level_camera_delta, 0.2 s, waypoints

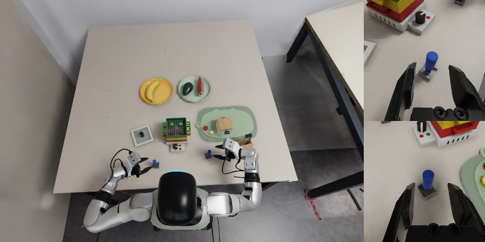R 153 1008 365, -82 50 28, 31 -1 95, 41. L -171 1008 308, 74 49 45, 52 0 -85, 41. Camera 1095, -1 88 47, 100 1 0

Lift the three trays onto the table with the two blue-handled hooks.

R494507500500500500501 L504507502499500500501
